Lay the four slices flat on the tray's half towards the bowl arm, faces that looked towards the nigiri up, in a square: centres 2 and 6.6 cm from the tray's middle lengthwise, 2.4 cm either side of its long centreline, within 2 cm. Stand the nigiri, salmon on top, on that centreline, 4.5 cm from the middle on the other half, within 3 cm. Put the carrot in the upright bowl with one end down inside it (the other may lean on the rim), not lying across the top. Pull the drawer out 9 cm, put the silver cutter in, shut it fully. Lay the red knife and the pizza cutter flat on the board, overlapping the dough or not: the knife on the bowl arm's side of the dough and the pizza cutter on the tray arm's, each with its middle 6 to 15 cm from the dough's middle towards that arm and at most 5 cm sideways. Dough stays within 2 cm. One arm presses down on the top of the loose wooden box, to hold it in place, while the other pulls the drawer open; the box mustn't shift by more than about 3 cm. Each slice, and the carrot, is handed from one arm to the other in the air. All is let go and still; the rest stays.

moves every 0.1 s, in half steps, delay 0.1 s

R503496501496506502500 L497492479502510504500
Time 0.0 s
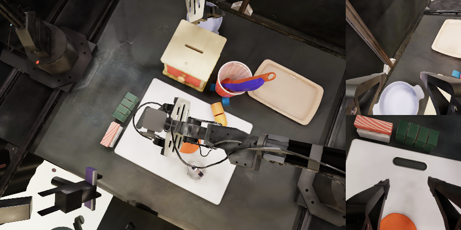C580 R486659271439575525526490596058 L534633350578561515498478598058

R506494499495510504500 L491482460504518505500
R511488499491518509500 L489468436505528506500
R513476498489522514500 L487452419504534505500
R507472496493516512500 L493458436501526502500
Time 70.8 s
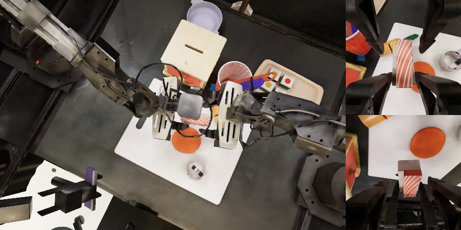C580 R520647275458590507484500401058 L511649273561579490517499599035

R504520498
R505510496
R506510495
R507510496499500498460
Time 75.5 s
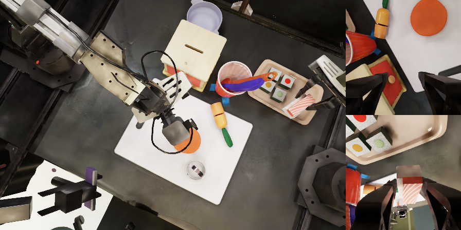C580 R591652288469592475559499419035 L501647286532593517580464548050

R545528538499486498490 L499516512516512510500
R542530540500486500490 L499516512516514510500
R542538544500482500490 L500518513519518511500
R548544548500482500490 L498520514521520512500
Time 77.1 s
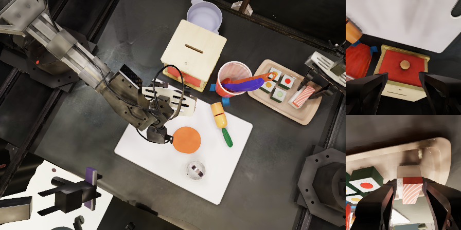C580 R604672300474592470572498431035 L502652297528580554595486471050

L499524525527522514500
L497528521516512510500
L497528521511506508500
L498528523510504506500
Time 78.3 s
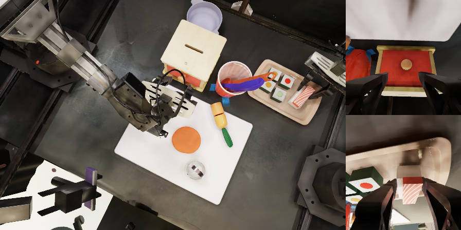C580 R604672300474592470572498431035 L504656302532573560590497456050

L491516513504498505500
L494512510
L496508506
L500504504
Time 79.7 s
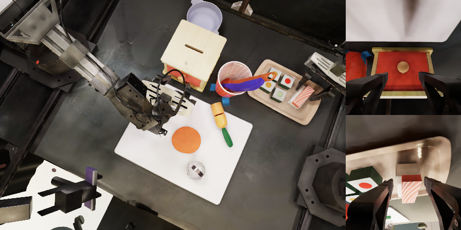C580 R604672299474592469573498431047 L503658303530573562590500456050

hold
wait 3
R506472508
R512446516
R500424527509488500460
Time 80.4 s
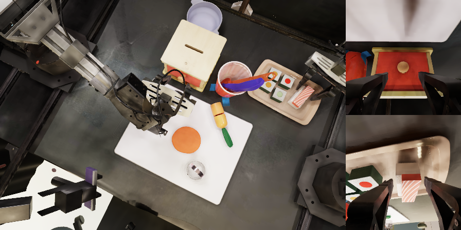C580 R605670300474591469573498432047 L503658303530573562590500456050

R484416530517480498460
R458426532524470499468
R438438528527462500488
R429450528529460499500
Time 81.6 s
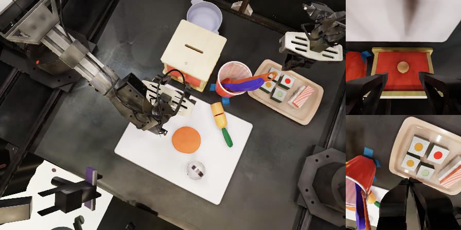C580 R576648311484599497598515486000 L503658303530573562590500456050

R443480524521474501500
R432480529525470501500
R442486522518476500500
R435486521519474502500
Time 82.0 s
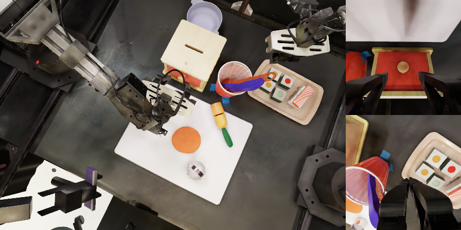C580 R566644314483598506599517504000 L503658303530573562590500456050

R430484525523470502500
R443488519519478502500
R434486519521474501500
R426486527522470500500
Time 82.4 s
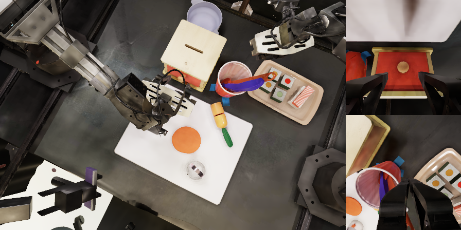C580 R556643317481597514597516520000 L503658303530573562590500456050

R439486521519476502500
R434486519519476502500
R426486525523472502500
R436486520519476502500
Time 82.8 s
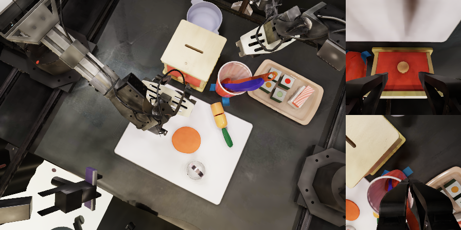C580 R547642320479596521592512536000 L503658303530573562590500456050

R431486518521474501500
R425484524523470502500
R438486519519478502500
R431486518520476504500
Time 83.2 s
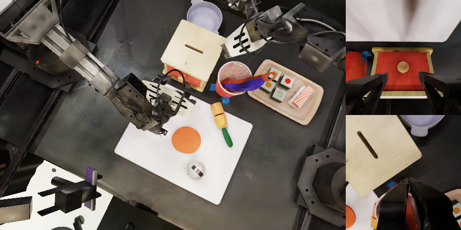C580 R536641323475593528585507552000 L503658303530573562590500456050

R429488524521474503500
R438488519520478504500
R454508511514484502500
R469518509511490504500
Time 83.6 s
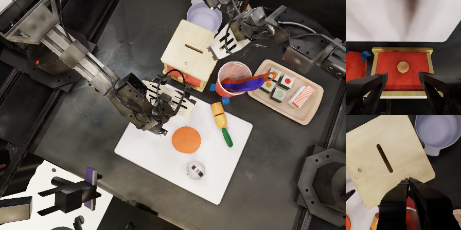C580 R527641325471590533577502563000 L503658303530573562590500456050

R475526508508494503500
R482522504505496502500
R487522500
R489520496
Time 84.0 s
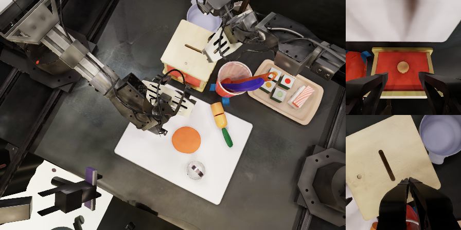C580 R525645327469588535575500566000 L503658303530573562590500456050

R492520497
R491518495
R491518495
R489518496
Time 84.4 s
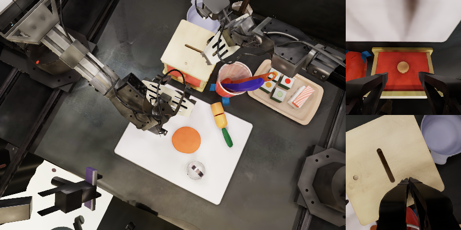C580 R524648327469588536575500566000 L503658303530573562590500456050

R492512497
R494512496
R496512495
R495512494
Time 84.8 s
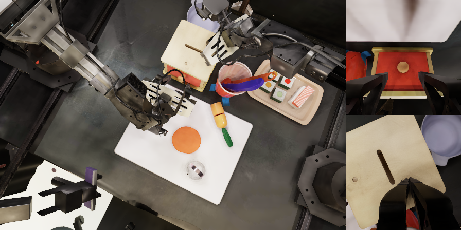C580 R524649327468588536575500566000 L503658303530573562590500456050

R495512494
R495512494
R495512494
R495510494
R495510494
R495510494 L504512509
R495510494 L509526522
R495510494 L515534531
R495510494 L515538535
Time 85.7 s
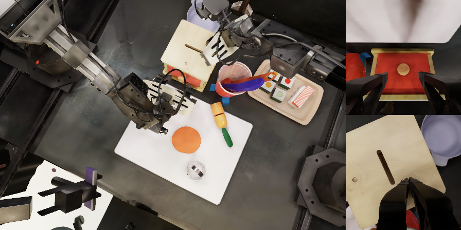C580 R524649327468587537575500566000 L504661305530573562590500456050

R495510494 L510526524
R495510494 L504512513
R495510494 L502504504
R495510494
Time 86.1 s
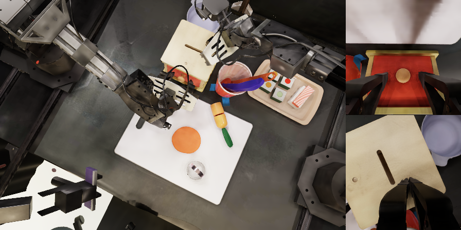C580 R524649327468587537575500566000 L506664309530573562590500456050

R495510494 L500502500500500500460
R495510494 L498502501500500500460
R495510494 L500500500500500500464
R495510494 L498500501500500500477
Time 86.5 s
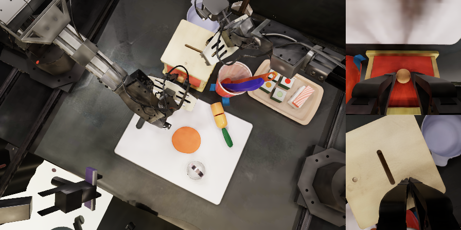C580 R524649327468587537575500566000 L506665309530573562590500456024

R495510494 L498500501500500500477
R495510494 L498500501500500500477
R496510493 L489500483
R496510493 L481500465
R496510493 L470500443
R497510495 L465500428
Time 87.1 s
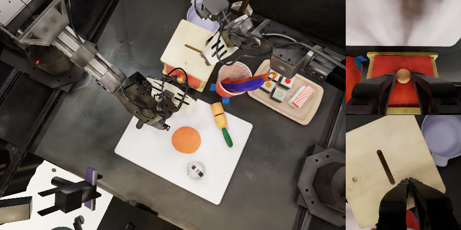C580 R524649327468587537575500566000 L504665306530572562590500456024

R497510495 L464500422
R496508495 L463500420
R496508495 L467500427
R497510495 L470502434
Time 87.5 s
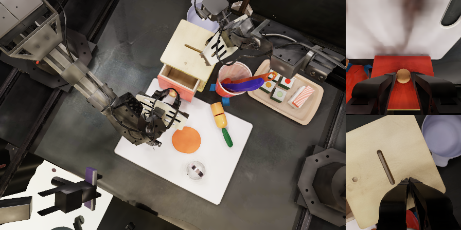C580 R524649327468587537575500566000 L498665294530572562590500456024

R497512495 L482502458
R497512495 L490502476
R497510495 L496502487
R496512493 L497500488
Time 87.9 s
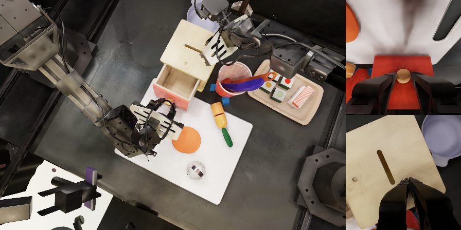C580 R524649327468587537575500566000 L496665289530572563590500456024

R498486492 L497502490
R497460490 L499502494
R495454462496498497540
R491450440497498499540
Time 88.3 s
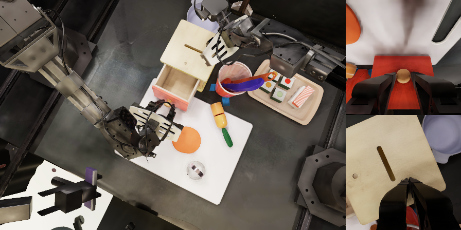C580 R525648326470589534575499566006 L495665288530572562590500457024

R484448432500496500533
R487462424500496500513
R493472421500498500500
R493476419498500501500
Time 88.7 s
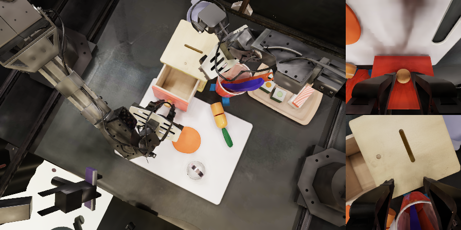C580 R523644313472591531574499568044 L495665288530572562590500457024

R493478445
R493482445500498500500
R496484437499500498500
R494484420499498498500
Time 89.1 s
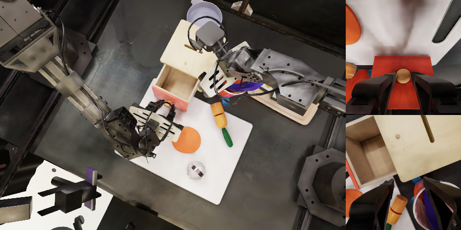C580 R522644302474592529573500568044 L495665288530572562590500457024

R493482445
R495482445500498500500
R497486439497502499500
R493486423497500499500
